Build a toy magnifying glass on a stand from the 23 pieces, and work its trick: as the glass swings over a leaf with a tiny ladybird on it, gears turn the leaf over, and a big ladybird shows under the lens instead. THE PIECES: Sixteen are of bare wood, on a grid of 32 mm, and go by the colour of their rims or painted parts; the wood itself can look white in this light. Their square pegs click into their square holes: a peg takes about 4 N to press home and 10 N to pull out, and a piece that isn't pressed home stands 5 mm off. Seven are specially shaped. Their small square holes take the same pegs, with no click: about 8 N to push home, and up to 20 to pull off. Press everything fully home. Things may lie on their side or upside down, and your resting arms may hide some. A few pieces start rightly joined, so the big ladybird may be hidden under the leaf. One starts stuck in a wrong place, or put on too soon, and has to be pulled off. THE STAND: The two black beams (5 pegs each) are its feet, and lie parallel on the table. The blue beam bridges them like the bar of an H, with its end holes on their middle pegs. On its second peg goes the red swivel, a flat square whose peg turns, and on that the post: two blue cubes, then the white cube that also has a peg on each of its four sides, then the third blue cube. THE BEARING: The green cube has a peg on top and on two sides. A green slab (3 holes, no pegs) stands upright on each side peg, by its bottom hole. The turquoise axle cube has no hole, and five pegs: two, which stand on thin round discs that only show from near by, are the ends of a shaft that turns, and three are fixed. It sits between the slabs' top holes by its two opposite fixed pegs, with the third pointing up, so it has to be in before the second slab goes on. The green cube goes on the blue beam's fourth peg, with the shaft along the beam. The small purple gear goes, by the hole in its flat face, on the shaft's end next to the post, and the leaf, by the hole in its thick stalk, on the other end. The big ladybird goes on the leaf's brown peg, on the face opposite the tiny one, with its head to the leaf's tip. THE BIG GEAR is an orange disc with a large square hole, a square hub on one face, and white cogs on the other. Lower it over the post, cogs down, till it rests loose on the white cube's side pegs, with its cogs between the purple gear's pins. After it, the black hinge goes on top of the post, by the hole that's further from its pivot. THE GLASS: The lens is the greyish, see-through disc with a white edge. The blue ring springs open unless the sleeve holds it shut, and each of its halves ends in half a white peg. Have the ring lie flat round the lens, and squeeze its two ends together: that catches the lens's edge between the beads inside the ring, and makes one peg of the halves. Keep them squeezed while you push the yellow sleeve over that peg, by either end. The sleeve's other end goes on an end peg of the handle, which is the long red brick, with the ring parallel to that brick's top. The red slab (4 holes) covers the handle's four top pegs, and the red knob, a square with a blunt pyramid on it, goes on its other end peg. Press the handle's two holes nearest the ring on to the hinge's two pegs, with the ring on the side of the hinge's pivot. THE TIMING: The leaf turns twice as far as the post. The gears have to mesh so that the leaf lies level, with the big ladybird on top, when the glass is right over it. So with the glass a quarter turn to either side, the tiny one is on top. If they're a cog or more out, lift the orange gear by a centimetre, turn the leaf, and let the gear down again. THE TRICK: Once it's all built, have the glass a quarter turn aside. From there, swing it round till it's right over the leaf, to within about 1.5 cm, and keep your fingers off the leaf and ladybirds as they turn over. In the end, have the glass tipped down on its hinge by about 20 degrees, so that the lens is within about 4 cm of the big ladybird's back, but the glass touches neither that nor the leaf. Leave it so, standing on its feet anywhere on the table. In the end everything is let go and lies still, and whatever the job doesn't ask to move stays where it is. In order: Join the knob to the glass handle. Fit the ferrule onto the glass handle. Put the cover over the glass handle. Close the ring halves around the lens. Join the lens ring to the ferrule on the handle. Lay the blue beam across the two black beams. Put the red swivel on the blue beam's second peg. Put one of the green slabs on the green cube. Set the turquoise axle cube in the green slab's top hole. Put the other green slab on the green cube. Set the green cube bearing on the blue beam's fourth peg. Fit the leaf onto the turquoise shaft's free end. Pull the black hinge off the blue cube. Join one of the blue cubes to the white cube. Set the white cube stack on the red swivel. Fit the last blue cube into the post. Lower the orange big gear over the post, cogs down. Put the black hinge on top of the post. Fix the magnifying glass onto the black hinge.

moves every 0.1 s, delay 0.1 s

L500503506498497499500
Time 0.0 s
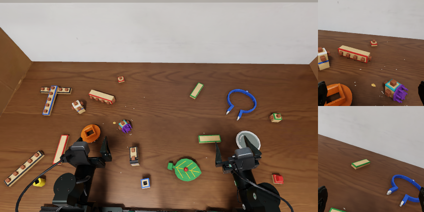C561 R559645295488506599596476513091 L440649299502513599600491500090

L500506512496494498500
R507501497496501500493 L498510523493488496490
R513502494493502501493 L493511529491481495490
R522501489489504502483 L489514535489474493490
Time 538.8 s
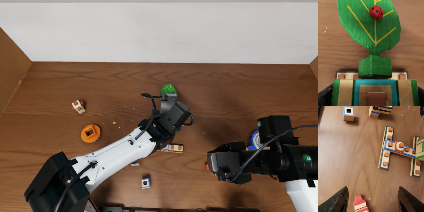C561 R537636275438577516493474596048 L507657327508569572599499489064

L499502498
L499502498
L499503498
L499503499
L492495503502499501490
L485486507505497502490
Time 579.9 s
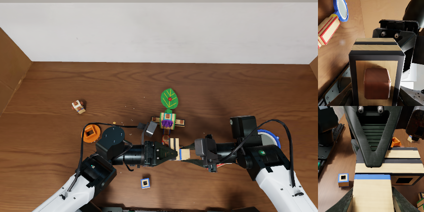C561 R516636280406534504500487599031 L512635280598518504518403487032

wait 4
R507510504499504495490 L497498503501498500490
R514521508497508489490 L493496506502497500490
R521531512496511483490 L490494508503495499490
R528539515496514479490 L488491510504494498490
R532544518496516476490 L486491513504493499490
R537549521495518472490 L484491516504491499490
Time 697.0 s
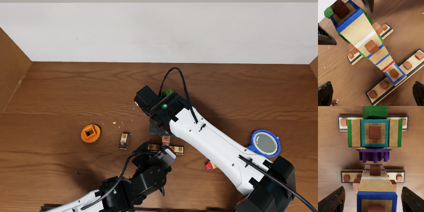C561 R505650308503597525599500487055 L498656291533552579571542443079

R493455494503500503500 L504492502
R495454493503500502500 L493495504499500499500
R499456494502501502500 L481499505496500500500
R513452499503502502500 L467503508492502503500
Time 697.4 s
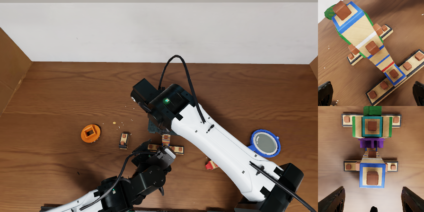C561 R505638305503597525599500488055 L497655292534551579571541443079

R526449502504502503500 L459509509489504505500
R537472503503502502500 L459506511488507505500
R545493504502500501500 L462503511487510504500
R541510499 L464506510486512504500
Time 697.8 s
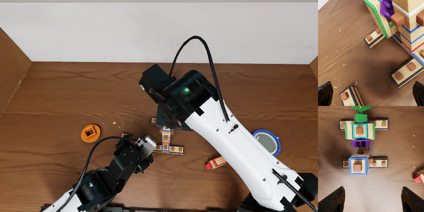C561 R513627305502596526599502485055 L480656297527561574573538443079

R531521497500497499500 L468504510486514503500
R520522497499497499500 L469498512487516502500
R515518496499497499500 L468494515488516501500
R509507497 L464494517488517501500
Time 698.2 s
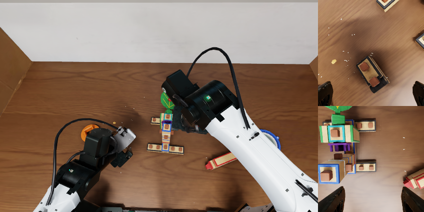C561 R522634305502596526599501485055 L461662301523577560570530435079

R507500497 L460494519488517501500
R505496499 L457494522489517502500
R504496499 L454494524490516502500
R504496499 L450494525491515503500
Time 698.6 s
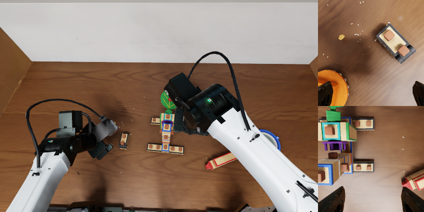C561 R523635305502597526599501487055 L444665305523589539565516426079

R504496499 L447496525491514503500
R504496499 L447498524491513504500
R504496499 L447499524491512504500
R504496499 L458504521494510504500
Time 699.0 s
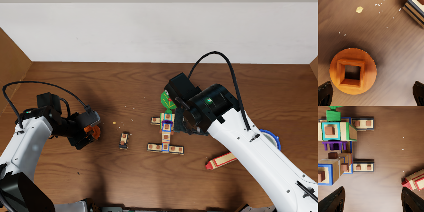C561 R523635305502597526599501487055 L427666311524595522558504419079

R503497499 L468510517496508504500
R502500499499500499500 L486516508496506503500
R500504500 L496518504497504501500
R500504500 L499512503498502500500
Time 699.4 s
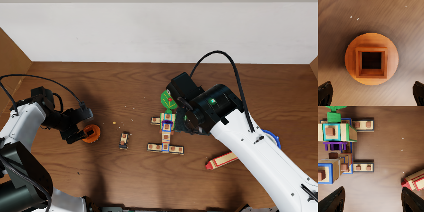C561 R524634305502596527599502487055 L418670315523596515552501415079

R500504500 L500509501
R500504500 L500508499
R500504500 L500508499
R500504500 L500508499
R500504500 L500508499
R500504500 L501508499
R500504500 L501508499
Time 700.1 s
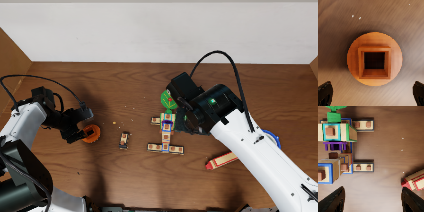C561 R524634305502596527599502487055 L418671316522596515552501414079

R500503500 L500506499
R500503500 L500504499
L500504499
L501504500
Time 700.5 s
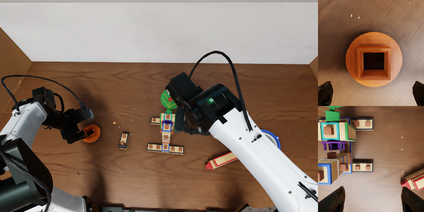C561 R524635305502597526599501487055 L418671316523596514551501414079

L501504500
L500504500
L500504499
L500504499
L500504499
L500504500
L500504500
L501504500
L500502500
L500502500
L500502500
L500502500
L500502500
hold
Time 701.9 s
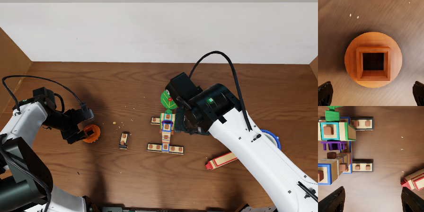C561 R524635305502597526599501487055 L418672316523596514551500414079

hold
hold
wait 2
L502506502500501500492
L505511503500501500492
